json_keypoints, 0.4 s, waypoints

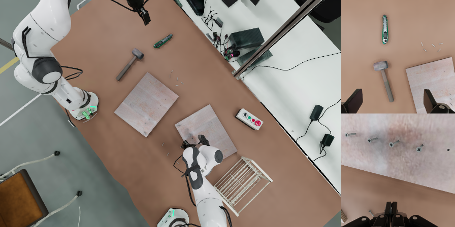R 336 -156 62, -32 36 -88, -8 -93 -35, 5. L 565 505 507, 2 -5 -100, -2 -100 5, 88. Camera 325 -31 1357, 7 9 -99, 78 -62 0
{"right": {"points": [374.7, -199.2, 166.8, 337.4, -144.2, 66.1, 335.5, -167.7, 57.1]}, "left": {"points": [562.5, 510.2, 626.5, 563.9, 450.4, 509.2, 566.1, 558.6, 504.2]}}

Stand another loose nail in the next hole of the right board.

{"right": {"points": [412.7, -211.5, 165.9, 354.1, -163.3, 72.5, 362.5, -177.9, 61.7]}}
